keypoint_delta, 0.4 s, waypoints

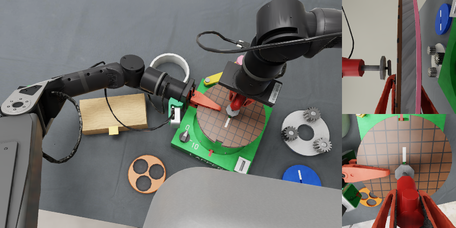R 143 538 208, 0 100 -3, 90 -1 -44, 22. L 110 626 225, 90 0 -43, 0 100 0, 12. Camera 787, 0 95 32, 100 0 0

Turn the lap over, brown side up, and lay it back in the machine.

R500504499510500497490500507 L500499500499489501499512501
